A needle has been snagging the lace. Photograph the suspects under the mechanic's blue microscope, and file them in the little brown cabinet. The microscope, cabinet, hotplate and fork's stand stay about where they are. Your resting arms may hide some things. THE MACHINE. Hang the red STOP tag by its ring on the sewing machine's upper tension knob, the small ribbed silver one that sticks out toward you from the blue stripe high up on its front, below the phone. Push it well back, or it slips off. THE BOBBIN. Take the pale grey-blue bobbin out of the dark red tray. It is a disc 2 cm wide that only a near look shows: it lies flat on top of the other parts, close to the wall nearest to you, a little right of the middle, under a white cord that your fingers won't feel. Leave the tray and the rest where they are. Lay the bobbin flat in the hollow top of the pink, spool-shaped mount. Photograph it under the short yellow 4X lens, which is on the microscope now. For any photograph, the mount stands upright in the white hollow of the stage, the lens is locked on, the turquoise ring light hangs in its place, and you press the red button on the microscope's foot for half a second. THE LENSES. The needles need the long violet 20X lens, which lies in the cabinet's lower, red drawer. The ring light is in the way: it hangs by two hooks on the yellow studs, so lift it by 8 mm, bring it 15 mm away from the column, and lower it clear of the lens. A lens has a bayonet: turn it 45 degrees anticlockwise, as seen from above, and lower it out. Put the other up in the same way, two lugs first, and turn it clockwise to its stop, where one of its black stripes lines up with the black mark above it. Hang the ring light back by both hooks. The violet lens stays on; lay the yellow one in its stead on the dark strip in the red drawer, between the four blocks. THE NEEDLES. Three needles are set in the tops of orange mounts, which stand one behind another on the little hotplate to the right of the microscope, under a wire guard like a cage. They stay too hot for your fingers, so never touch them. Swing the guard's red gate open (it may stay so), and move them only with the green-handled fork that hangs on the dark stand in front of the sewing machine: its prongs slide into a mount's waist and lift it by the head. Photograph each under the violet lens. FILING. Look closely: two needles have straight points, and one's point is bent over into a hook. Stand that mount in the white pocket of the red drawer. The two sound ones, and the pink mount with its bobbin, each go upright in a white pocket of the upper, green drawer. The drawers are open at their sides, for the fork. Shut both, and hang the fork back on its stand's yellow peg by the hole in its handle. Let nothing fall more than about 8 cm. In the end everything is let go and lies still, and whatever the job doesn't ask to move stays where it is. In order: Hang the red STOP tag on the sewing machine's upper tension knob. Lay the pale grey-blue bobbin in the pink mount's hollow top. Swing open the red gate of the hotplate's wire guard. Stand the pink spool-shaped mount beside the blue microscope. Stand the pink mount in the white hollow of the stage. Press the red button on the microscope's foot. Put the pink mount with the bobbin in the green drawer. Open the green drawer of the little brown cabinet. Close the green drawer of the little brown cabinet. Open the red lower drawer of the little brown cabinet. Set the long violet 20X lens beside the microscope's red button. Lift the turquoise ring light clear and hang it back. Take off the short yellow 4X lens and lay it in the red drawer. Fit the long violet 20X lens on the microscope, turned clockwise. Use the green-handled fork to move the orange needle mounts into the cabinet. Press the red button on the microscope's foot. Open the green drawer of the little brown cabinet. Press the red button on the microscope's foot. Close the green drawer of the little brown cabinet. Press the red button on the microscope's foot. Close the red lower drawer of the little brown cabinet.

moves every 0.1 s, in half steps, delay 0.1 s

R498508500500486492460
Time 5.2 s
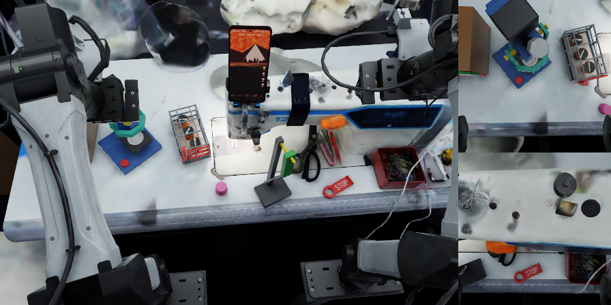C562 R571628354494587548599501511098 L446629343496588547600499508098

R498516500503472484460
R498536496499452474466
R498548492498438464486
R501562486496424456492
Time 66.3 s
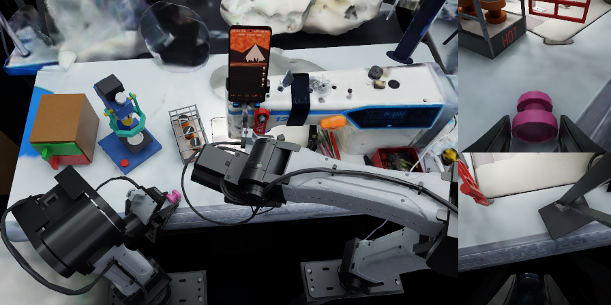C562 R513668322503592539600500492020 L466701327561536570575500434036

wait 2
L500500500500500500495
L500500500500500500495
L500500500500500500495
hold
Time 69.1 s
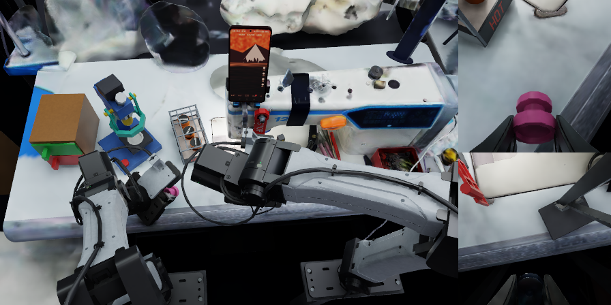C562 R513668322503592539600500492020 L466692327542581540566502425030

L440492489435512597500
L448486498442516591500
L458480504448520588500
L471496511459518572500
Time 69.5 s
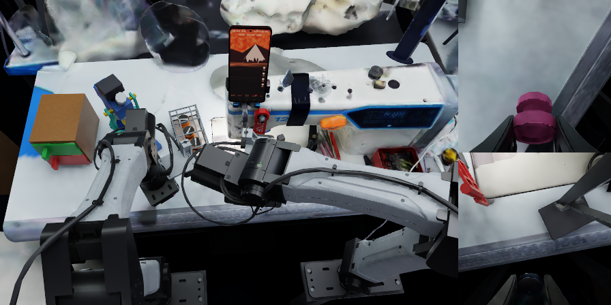C562 R513668322503592539600500492020 L466691329509599507552502415030

L481512519469518559500
L479526513482508541500
L475528513493502530500
L475514513503498520500
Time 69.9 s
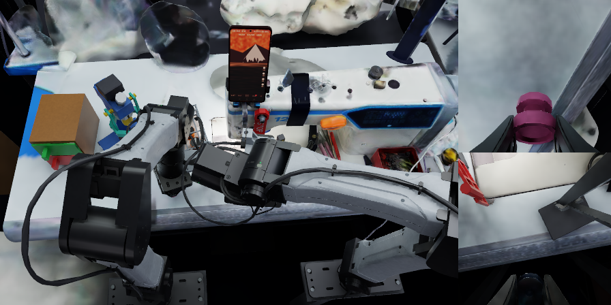C562 R513668322503592539600500492020 L467696330486598488542495409030

L477504513507498516500
L482500509507500514500
L482500505503500512500
L482498503503500512500
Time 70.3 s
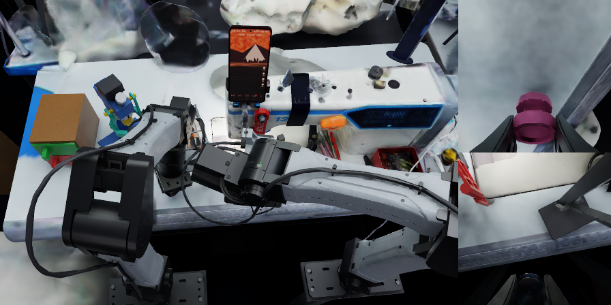C562 R513668322503592539600500492020 L466697331485598490542497409030

L482498503503500512500
L486498503504500510500
L490498502502500508500
L494498502
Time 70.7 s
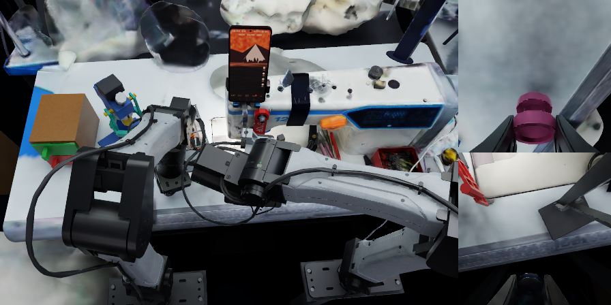C562 R513668322503592539600500492020 L465697332481598490542499409030

hold
hold
hold
hold
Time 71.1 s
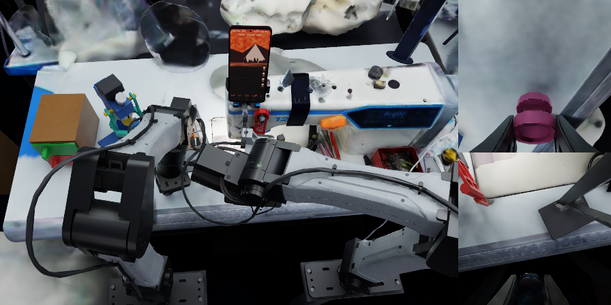C562 R513668322503592539600500492020 L464697332479597491542501409030

hold
L502508504502500498500
L502516510504500498500
L502522504502500500500
L500526498498500500500
L500522496
L500514496
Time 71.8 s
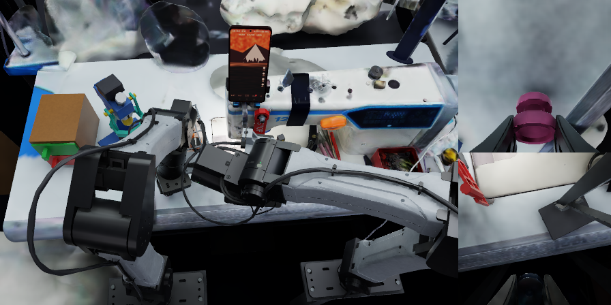C562 R513668322503592539600500492020 L464699332479597492542502409030

L500508500
L500506500
L500506498
L500506498
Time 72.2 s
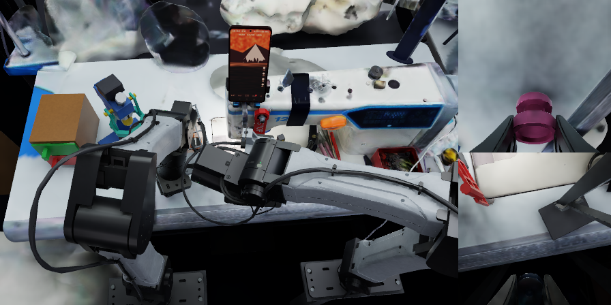C562 R513668322503592539600500492020 L464700332479597492542502409030

L500506496498500500514
L500504498
L500502498498500500496
L500500500498500500494
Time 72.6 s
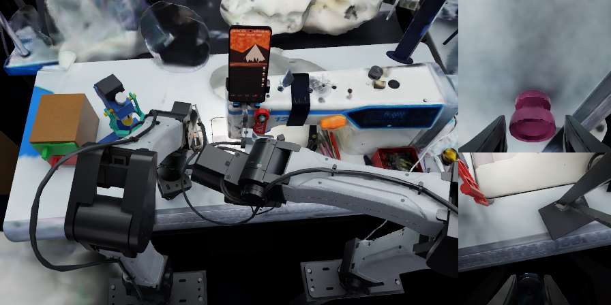C562 R513668322503592539600500492020 L464700332479597491542501409038

L500500500500500500495
hold
hold
hold
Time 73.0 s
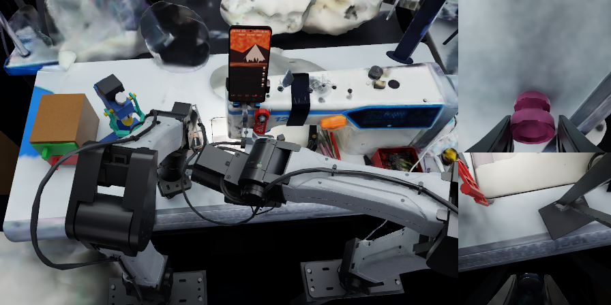C562 R513668322503592539600500492020 L464701332479597491542500409034

hold
hold
L500498502500500500516
L500498502500500500516
L500498502500500500510
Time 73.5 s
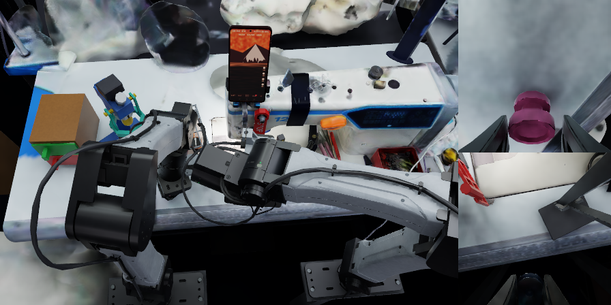C562 R513668322503592539600500492020 L464701332479597491542500409044

hold
hold
hold
hold
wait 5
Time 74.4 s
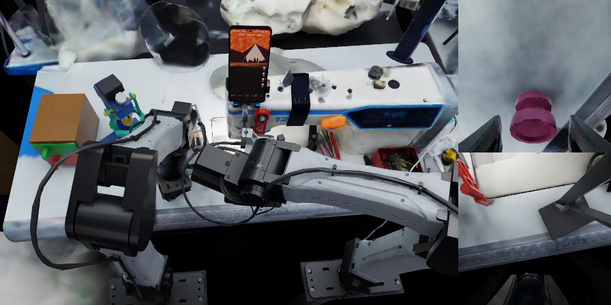C562 R513668322503592539600500492020 L464700332479597491542501409049

hold
L498476490496500498500
L499454480492500498500
L505430482497500488500
L513414489503502480500
L504420494526496455495
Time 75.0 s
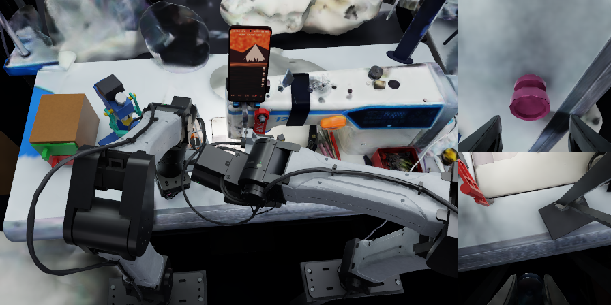C562 R513668322503592539600500492020 L464692332481598490542499409049

L494432500543490432495
L477448485554484420494
L477460479556486417494
L470462495564488421494
